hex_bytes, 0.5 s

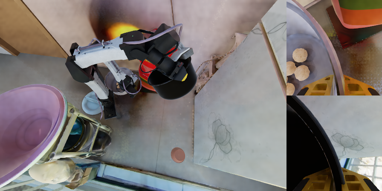R 150 408 282, 77 60 -21, 28 -62 -73, 5. L -138 836 505, 15 83 54, 84 18 -51, 7. Camera 1050, -4 90 44, 100 5 0

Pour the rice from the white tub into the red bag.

53E6ECA269AB742830FFF9EA6F550B70E8948ABFFF
